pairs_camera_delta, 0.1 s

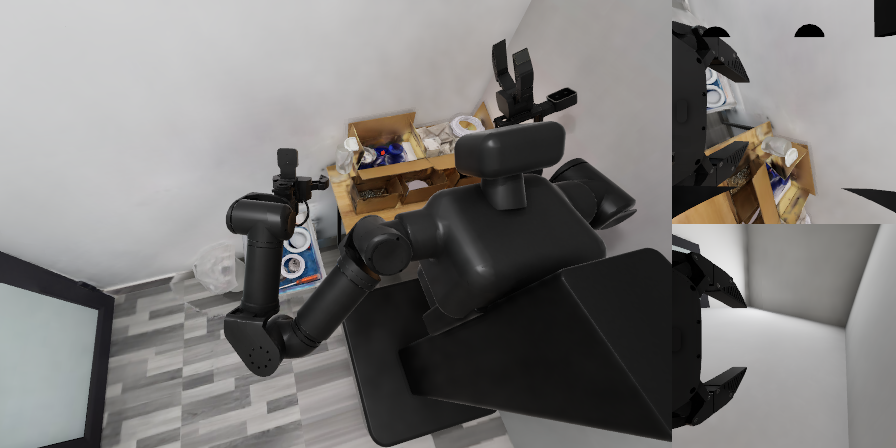R 383 -413 594, -48 -67 -57, 6 -68 74, 108. L -103 -152 863, 3 -37 93, 100 5 -2, 108. Camera 885, 0 -51 -86

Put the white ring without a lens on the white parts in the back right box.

R: position x=+57 y=-10 z=-21 rotation rx=+0.9 ry=-12.8 rz=+3.9
